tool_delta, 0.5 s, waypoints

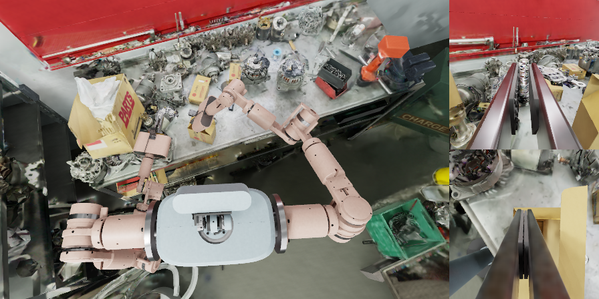R -150 1072 522, -49 86 13, 28 1 96, 0. L -298 1029 518, 17 4 99, 99 0 -17, 7. Camera 1253, 0 94 34, 100 0 0

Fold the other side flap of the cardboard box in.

R516498513500501499500 L489500479500500500493
